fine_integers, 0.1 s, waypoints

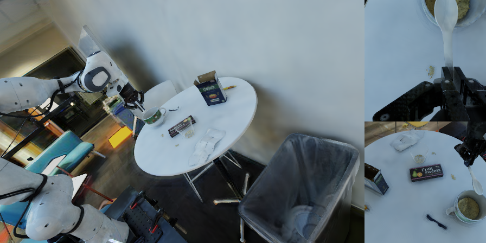R 529 139 185, 7 14 -99, 95 -30 2, 10. Camera 226 -758 515, 40 77 -50, 60 -63 -50
52865,13895,18536,-24641,-18186,-2108,976

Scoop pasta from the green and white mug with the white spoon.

55529,15433,19704,-24598,-18563,-1349,0
